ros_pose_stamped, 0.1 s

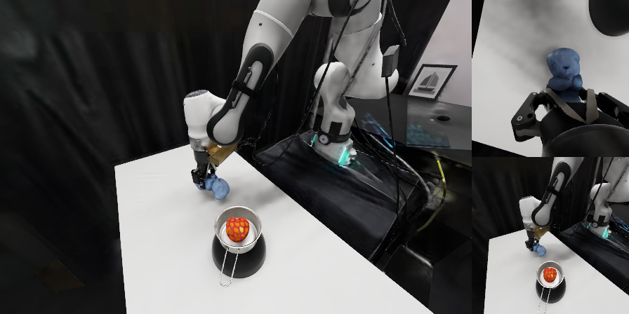R 541 -143 69, 2 1 -100, 86 51 3, 66. Camera 713 357 540, -43 -70 -56, -85 53 -2
pose: {position: {x: 0.5412, y: -0.1426, z: 0.0687}, orientation: {x: 0.497, y: 0.868, z: 0.012, w: 0.007}}
gripper: {position: 0.0656}

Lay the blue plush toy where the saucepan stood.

pose: {position: {x: 0.5732, y: -0.1356, z: 0.0648}, orientation: {x: 0.501, y: 0.866, z: -0.001, w: -0.003}}
gripper: {position: 0.0256}
